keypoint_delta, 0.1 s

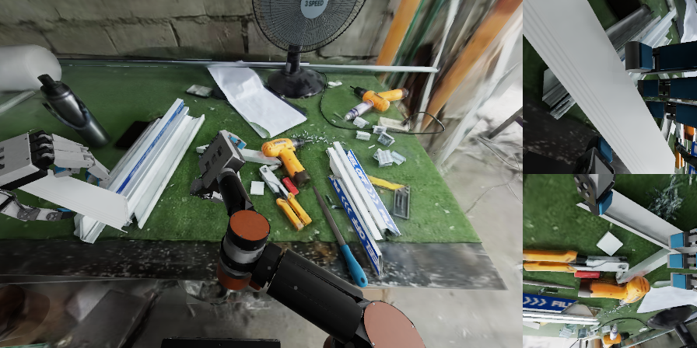R -80 496 335, 56 82 10, -2 13 -99, 109, tips -102 -45 146, -143 -173 141, -113 -188 139, -89 -211 136. L -447 414 242, 7 99 7, 41 -10 91, 37, tips -103 50 143, -111 134 142, -74 133 134, -27 109 93. Camera 582, -2 81 59, 100 2 0

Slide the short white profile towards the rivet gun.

R500506499500498505500500496t499500500m500500500r500500500 L500500500497501494503499506t500500500m500500500r500500501
